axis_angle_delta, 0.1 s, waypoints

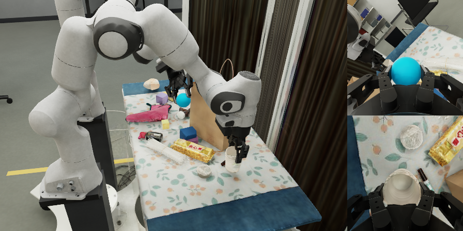R 576 -304 107, -3 1 -100, -5 100 1, 60. L 422 -60 233, 5 -87 -50, -73 31 -61, 51. Camera 200 -1069 818, 15 82 -55, 98 -18 0

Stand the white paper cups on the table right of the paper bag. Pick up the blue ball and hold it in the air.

right position: 1.0 0.8 0.5; rotation: -0.28 -0.39 0.88 0.7; gripper: 6.0
left position: -0.4 0.0 -0.1; rotation: -0.29 0.43 -0.86 0.7; gripper: 5.1
